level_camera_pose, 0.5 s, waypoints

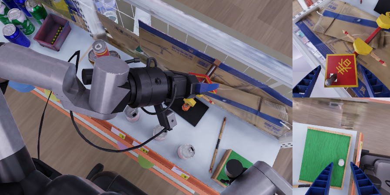R 311 765 -88, 32 94 -13, -39 0 -92, 40. L 151 538 209, 83 50 26, -56 71 43, 87. Camera 843, 0 96 29, 100 0 0
R578691228532594487461500408040 L538635302583550526444571543087

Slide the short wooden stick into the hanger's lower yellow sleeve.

R578691228532594487461501408040 L536634302583550526444571543088
